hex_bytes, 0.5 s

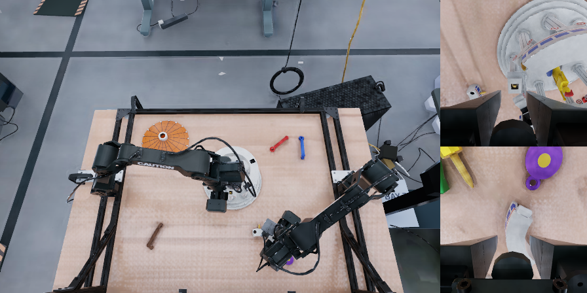R 166 1001 90, -22 97 15, -57 0 -82, 42. L -5 891 233, 28 96 -3, 12 -1 99, 31. Camera 1040, -2 91 41, 100 2 0

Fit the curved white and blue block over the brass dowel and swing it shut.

7F980688680080080078E8E67E770580078E7DB98E
